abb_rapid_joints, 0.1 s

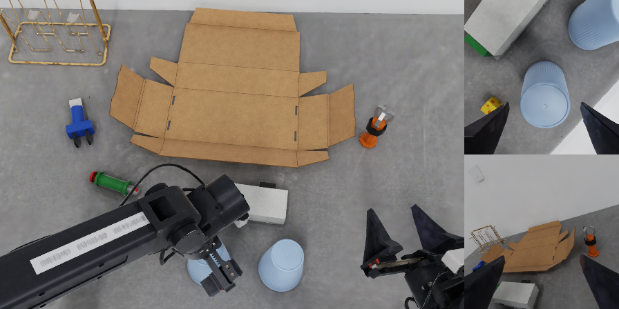R joints 5 5 17 -15 -10 22, 223 -252 227, 96 27 -9, 22 -89 -39, 88. L joints -55 94 75 -61 -2 0, 196 35 111, 9 -12 -99, -82 -58 -1, 82. Camera 1 -3 853, 45 -1 -89, 1 -100 1
T_ROB_R: MoveAbsJ [5.1,4.7,16.6,-14.9,-10.0,22.1], vmax, fine, tool0;
T_ROB_R: g_MoveTo 87.8;
T_ROB_L: MoveAbsJ [-54.7,94.3,75.1,-61.2,-1.9,0.4], vmax, fine, tool0;
T_ROB_L: g_MoveTo 82.4;

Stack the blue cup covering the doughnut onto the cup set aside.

T_ROB_L: MoveAbsJ [-54.8,96.0,71.7,-55.4,-2.0,0.4], vmax, fine, tool0;
T_ROB_L: g_MoveTo 53.0;
